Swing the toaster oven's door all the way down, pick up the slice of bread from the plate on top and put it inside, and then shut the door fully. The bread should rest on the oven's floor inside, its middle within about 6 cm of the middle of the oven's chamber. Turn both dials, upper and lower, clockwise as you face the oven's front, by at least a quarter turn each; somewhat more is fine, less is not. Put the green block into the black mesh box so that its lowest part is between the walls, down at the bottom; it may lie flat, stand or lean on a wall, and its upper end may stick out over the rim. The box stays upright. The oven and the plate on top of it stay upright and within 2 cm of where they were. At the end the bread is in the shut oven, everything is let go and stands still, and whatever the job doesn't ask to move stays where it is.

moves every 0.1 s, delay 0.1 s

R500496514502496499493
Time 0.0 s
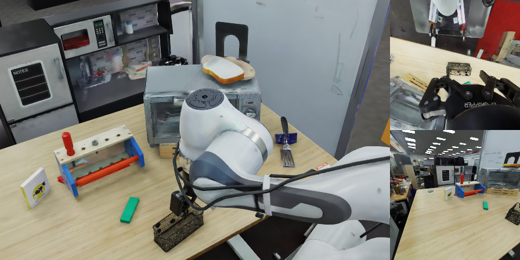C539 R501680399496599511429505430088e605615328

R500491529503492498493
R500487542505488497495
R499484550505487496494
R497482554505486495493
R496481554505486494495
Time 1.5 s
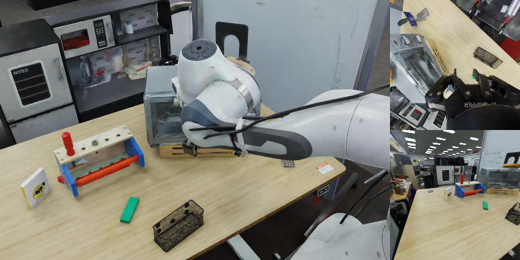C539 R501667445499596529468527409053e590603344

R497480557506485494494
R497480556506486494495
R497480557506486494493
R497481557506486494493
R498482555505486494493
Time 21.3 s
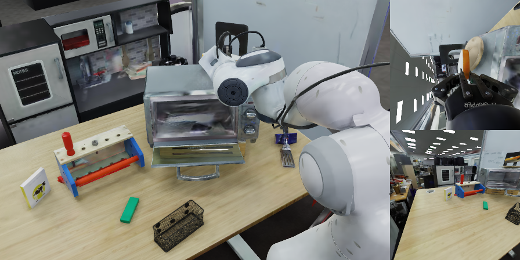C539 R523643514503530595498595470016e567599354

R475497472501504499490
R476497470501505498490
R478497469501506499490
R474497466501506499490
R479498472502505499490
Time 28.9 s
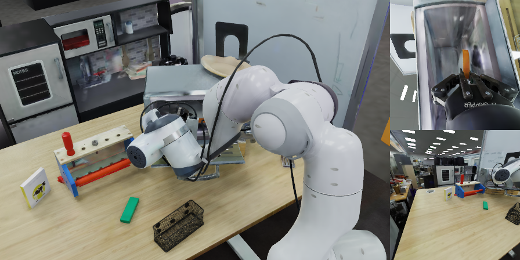C539 R496695513540527588489596476016e550609399

R502499499
R502499499
R501499499
R501500498
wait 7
R501500499500500500522
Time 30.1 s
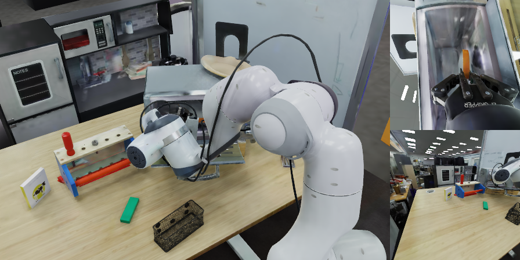C539 R496695513541526588489597476016e550609399

R501500499500500500522
R501500499500500500522
R501500499500500500513
hold
hold
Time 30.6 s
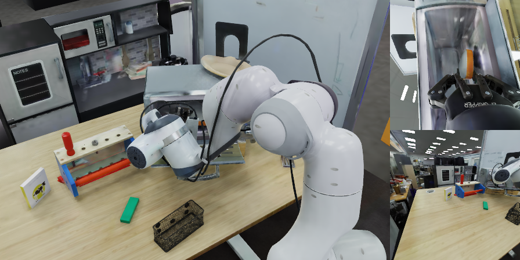C539 R496695513541526587489597476038e550609399

hold
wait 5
R497497493
R493494486
R491490479
R490486474
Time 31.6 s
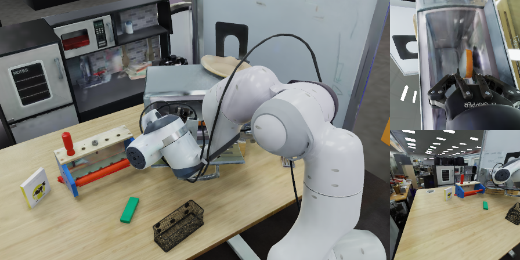C539 R496695511541527587488596476038e550608396

R499475462
R508465453
R516456445
R520451440500497498500
R519459441497494498500
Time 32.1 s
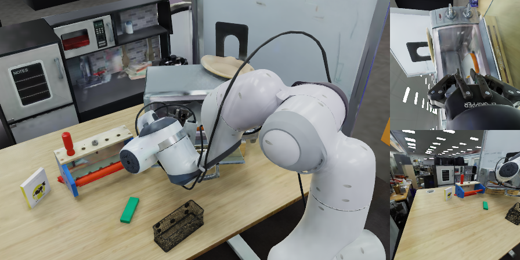C539 R497685495542528587486596476038e552603380

R517467444495492498500
R516475448494491498500
R513485450490488498500
R510494450487485499500
R507497461489486499500
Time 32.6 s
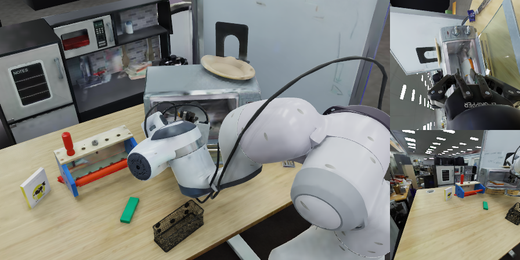C539 R500677476533537587486593466038e561600351

R506500460488485499500
R504503458486483499500
R503504466488486499500
R502504463488485499494
R502505460487483499494
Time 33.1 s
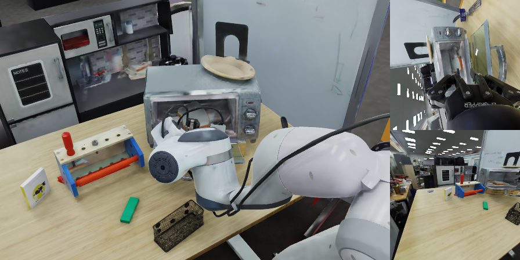C539 R502678462518550584489586451036e574604334

R500505467489485499500
R501506464488484499500
R501509461487483499500
R501509468489485499500
R500520476492487499500
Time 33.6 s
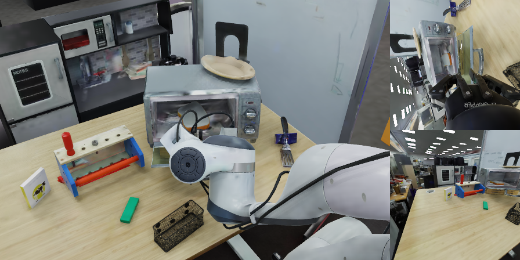C539 R503681448504565576496576436031e589608328

R500531485494489499500
R500540490494490498500
R499546498495492497500e485490512
R498547504498494497500e472484516
R497546510499496497500
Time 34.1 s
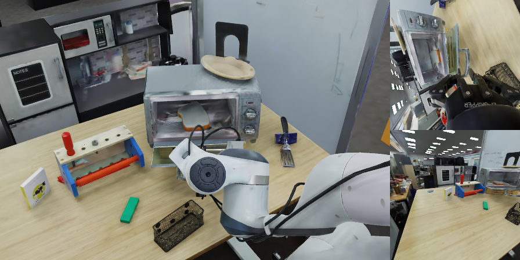C539 R504694442496569572500572431031e593609329

R496537512500497497500
R494531515499498497500
R492525517500498498500
R492517515
R491514517
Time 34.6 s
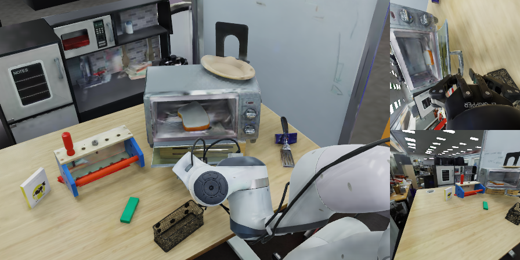C539 R505705445496570571501572430031e584606332

R489511518501498498500
R489508516501498498500
R489509516500498498500
R489509515500498498500e479490525
R489508515500497498500e480490525
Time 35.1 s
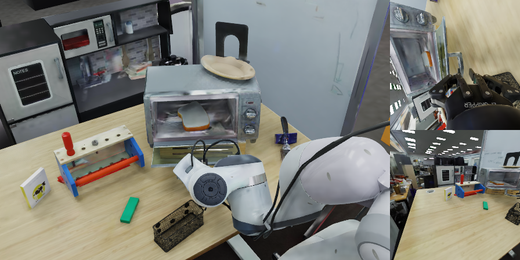C539 R505708448497569572501572431031e578603336

R488508515500497498500
R490508516500497498500
R490506515
R490505514
R490504513
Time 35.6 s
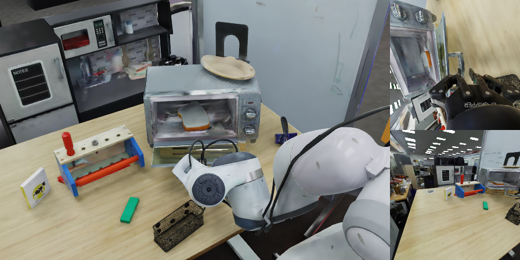C539 R505710451497569572502572431031e576602339

R490503512
R490503510
R491502509
R491502508
R491502508
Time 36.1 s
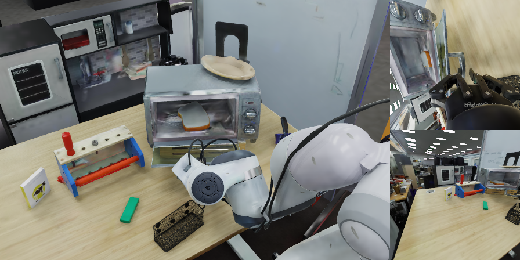C539 R504710452497569572502572431031e574601341

R491502508
R492502507
R494502505
R496502502
R498501500
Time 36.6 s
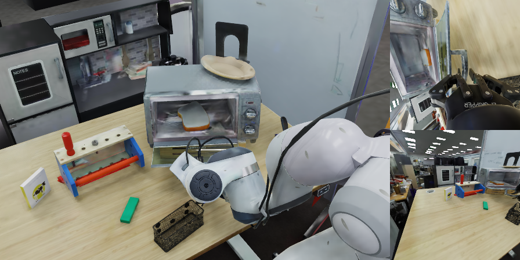C539 R502711454496570572504572431031e572601343

hold
R501498499
R502498499
R502498499
R502498499
R502498499
R502498499
R502498499
R502499499
R502500499
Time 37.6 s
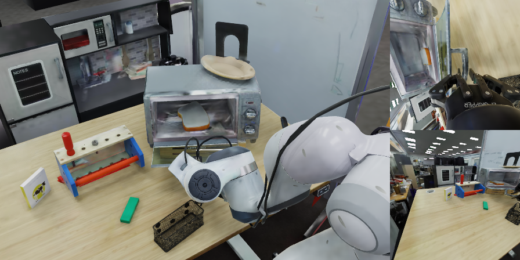C539 R502711454496569572504572431031e571600344

R502501499
R502501498
R502501498
R502501499
hold
hold
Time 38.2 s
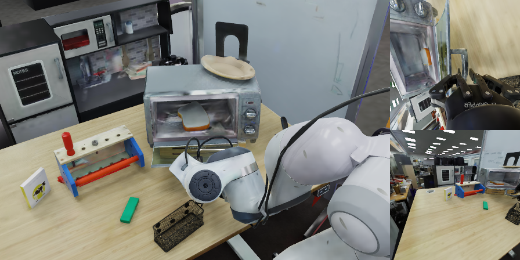C539 R502711453496569572504572431031e572601343

hold
hold
R499500500499501500490
R499500500499501500490
R499500500499501500492
hold
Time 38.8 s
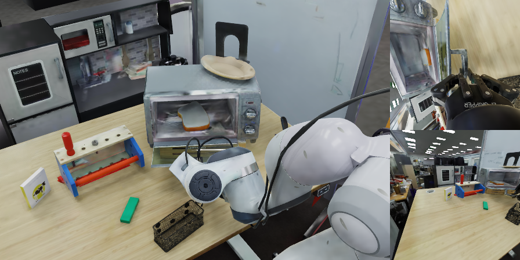C539 R502711453496569572504572431021e572601343

hold
hold
hold
hold
hold
